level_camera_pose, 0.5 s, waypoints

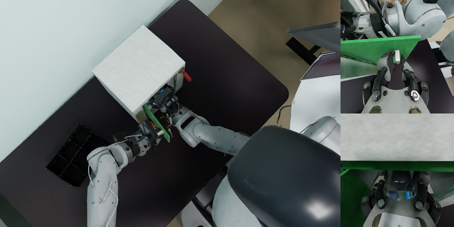R -75 1108 326, -69 0 72, 72 1 69, 66. L -41 1124 141, 72 50 48, 55 0 -83, 12. Camera 1334, 0 98 19, 100 0 0
R481777331431500572572501569066 L490781285572550548555500417012

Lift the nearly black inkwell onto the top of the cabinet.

R481777332430500572572501570062 L490781285572550548555500417000
